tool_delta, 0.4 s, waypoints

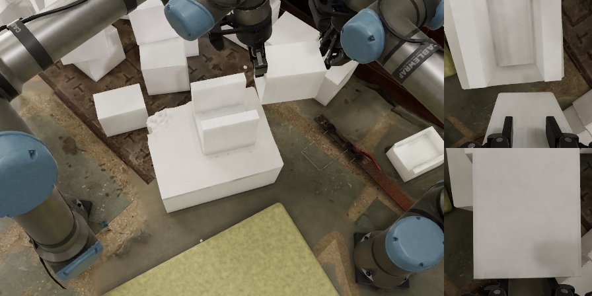R 259 732 603, -16 99 -3, -16 0 99, 36. L 99 727 576, 17 99 2, -16 0 99, 36. Camera 1106, 2 90 44, 100 -2 0

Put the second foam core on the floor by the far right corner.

R495505511498500512501 L494522514502499512499
